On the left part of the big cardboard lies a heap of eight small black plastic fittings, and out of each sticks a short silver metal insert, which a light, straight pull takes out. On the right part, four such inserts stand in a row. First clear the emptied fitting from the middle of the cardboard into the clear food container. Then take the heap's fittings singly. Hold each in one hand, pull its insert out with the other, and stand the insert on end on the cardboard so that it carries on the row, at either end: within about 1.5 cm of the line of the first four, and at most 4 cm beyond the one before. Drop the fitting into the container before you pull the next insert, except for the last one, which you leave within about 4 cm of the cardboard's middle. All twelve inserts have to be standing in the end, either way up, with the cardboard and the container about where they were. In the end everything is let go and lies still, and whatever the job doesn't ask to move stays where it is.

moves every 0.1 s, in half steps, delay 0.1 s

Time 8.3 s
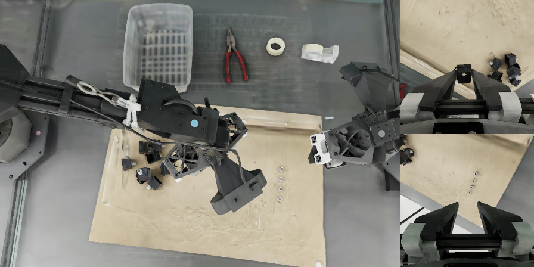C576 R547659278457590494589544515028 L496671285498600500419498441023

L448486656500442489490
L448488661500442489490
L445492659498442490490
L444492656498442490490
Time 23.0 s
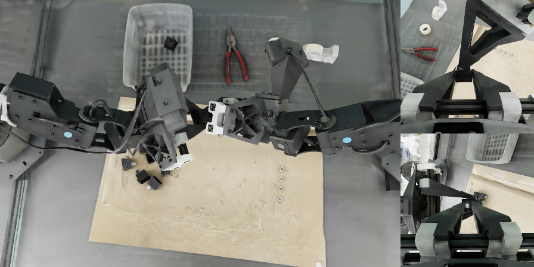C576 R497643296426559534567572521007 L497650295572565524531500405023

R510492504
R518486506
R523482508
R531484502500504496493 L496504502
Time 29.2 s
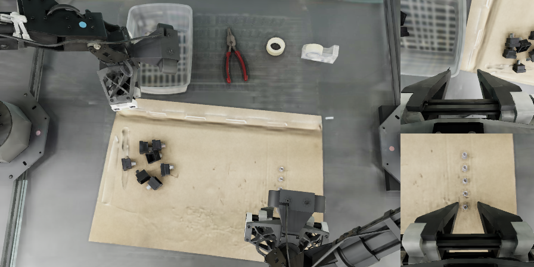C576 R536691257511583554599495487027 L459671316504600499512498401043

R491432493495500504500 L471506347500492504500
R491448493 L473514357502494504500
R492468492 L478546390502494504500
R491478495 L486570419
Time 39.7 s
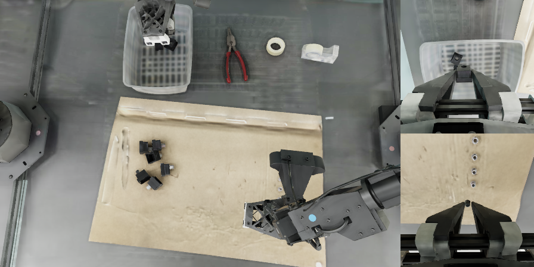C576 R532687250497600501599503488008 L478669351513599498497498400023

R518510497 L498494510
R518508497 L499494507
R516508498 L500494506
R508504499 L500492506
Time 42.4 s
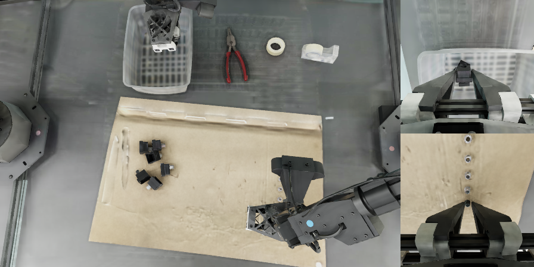C576 R535695249499600502599501489008 L480681354514599502499502400023

R501504502 L487526495496500506523
L489526494496500506519
R500504500 L489526494496500506500
R500504500 L490520496496500506500
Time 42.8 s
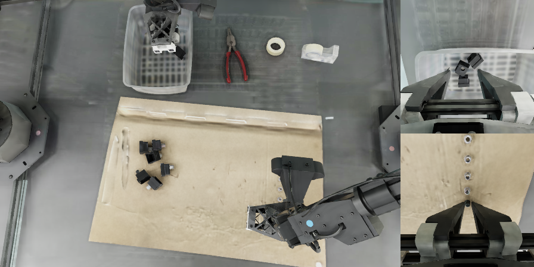C576 R535695250499600502599501489008 L479683354513599501499501400045

L495510498
L497506499
hold
hold
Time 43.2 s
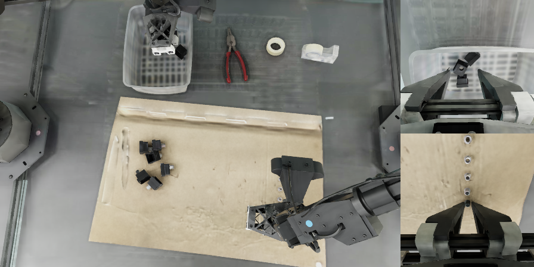C576 R535695250499600502599501489008 L478685354512599500499500400045

L499476498
L500452500
L502422495501496497500
L508394492504490494500
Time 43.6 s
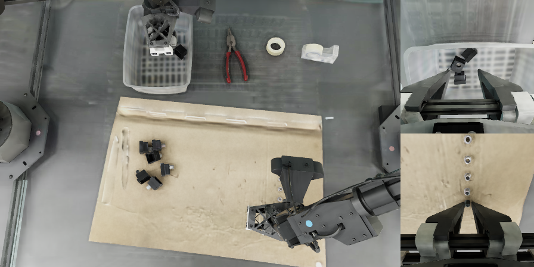C576 R535695250499600502599501489008 L477683353508600497499497400045

R500500500502500499521 L503414462500466496500
R500500500502500499521 L500442433498448496500
R498498501500500500516 L492468388496422500500
R499498498 L482482354493404503500
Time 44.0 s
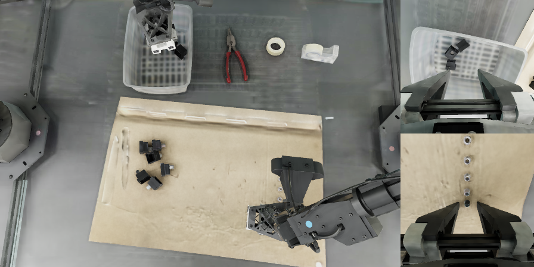C576 R535696250500600503599501489026 L475673346509600498527496404045

R499476498 L478484338493394503500
R500456500 L472486334493390503500
R494432496 L469488333495386504500
R492420497 L466492332495386504500
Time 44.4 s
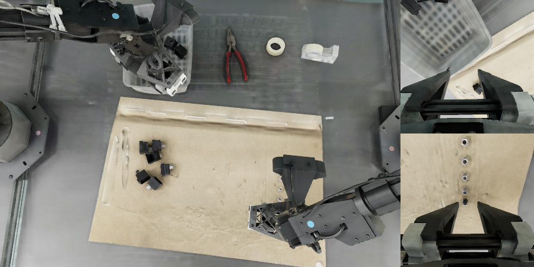C576 R536692250501600504599499488027 L471672318505600498585494447045

R492434497 L467492334495388504500
R493450499 L466494336496388506500
R494470496 L468514357499402507500
R492482497 L470532376500418506500
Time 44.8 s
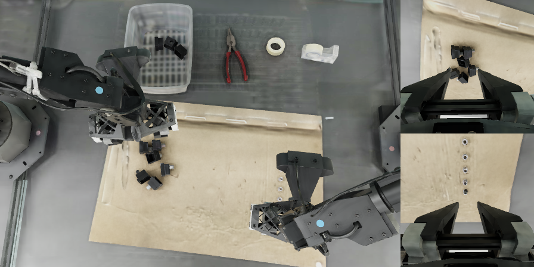C576 R536684250501600504599499488027 L466671289503600498598498521045

R492488497 L478558416502444504500
R493490499 L482582442502464504500
R492488497 L488564472502482504500
R492488497 L492540490503494503500
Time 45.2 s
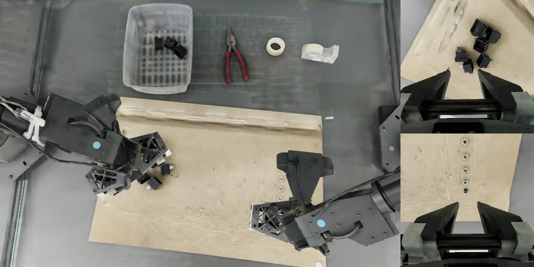C576 R535683250501600504599499488027 L463680274502600498584499554045

R497492497 L494518496
R496494500 L493512499
R497496499 L492508497
L492508497
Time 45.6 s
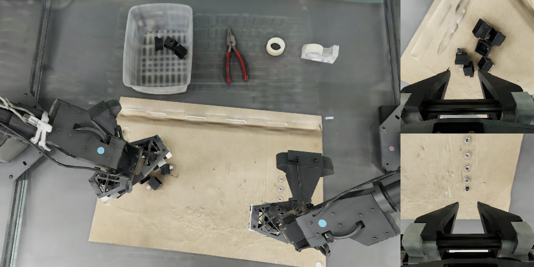C576 R535682250500600503599500488027 L463683274502600498583499556045

L490508498
L494506496
L494506496
L496504500
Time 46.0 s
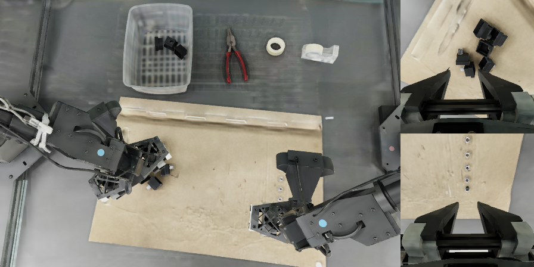C576 R535682250500600503599501488027 L462683274502600499583499555045

hold
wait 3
L496514500
L494528500499500503500
L496544500
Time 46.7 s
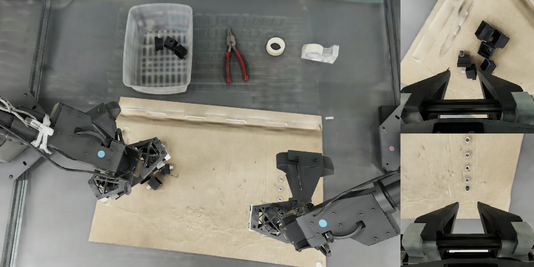C576 R535682250500600503599501488027 L461685274500600500583500555045

L496556500
L502548499
L510536498498502496500
L507518497
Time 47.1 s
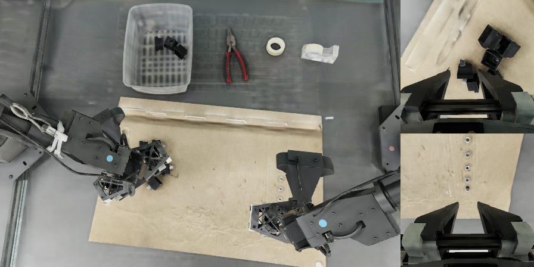C576 R535682250500600503599501488027 L461693274500600499583501555045

L504508498
hold
hold
hold
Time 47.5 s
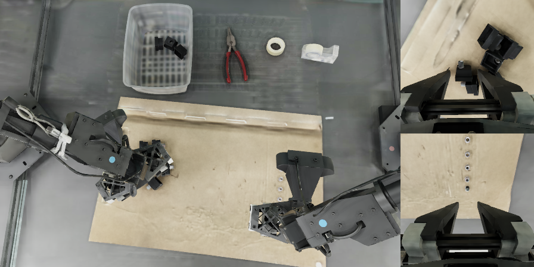C576 R535682250500600503599501488027 L462695273501600499583500555045

hold
hold
hold
L500500500500500500460
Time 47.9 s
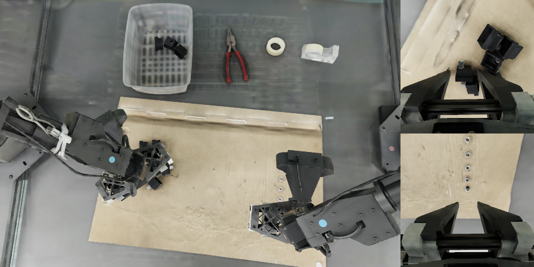C576 R535682250500600503599501488027 L462695273501600499584500555045

L500500500500500500460
L500500500500500500469
L503500501500498500476
L502500499500500500476
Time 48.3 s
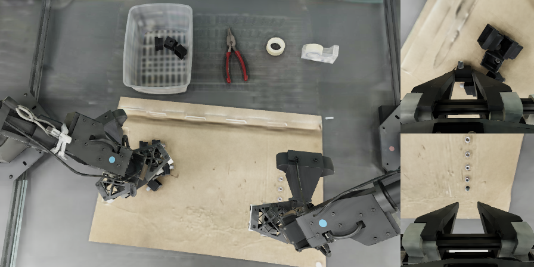C576 R535682250500600503599501488027 L462695273501600499584500555025

L500500500500500500476
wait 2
L500474500
L500450500
L510414502498508496490
L520392502498516490490
L532406508496538480490
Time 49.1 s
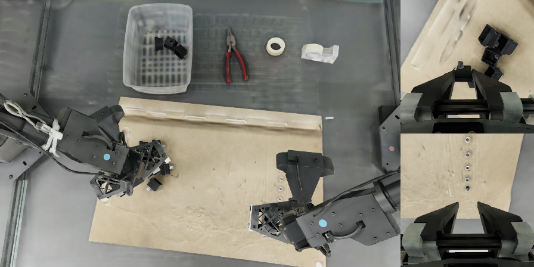C576 R535682250500600503599501488027 L460688274499600499586501552025

L542428517495556474490
R495492509502502506500 L555438529498578464490
R490486517502502510500 L567434537503594455490
R472456547506504526500 L572430542511606448490
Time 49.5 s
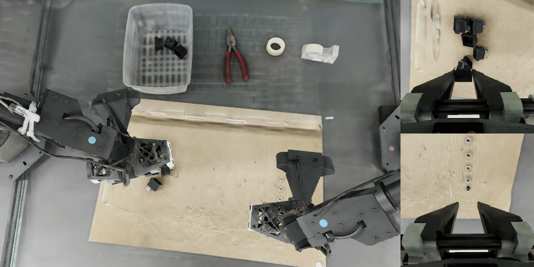C576 R534681250498600503599502488027 L466677276512599495599489511025

R457436572511508537500 L572432542516610446490
R438410602513512553500 L570430542525608442490
R429398616517514560500 L571430544531604439490
R426392624515514563500 L571430544541600437490
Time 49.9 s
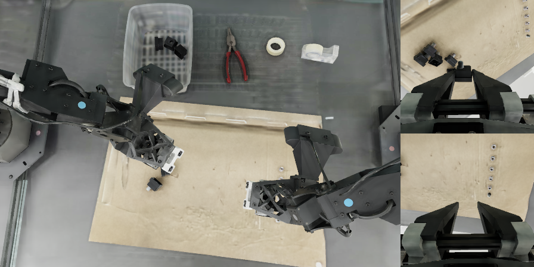C576 R525667262473596509595528484027 L478667282536592487572463441025

R426392624514512564500 L569430547547598435490
R423400621513510562500 L566428544549588436490
R425410616511510558500 L564428545552578437490
R436442590510506544500 L554436536544560445490
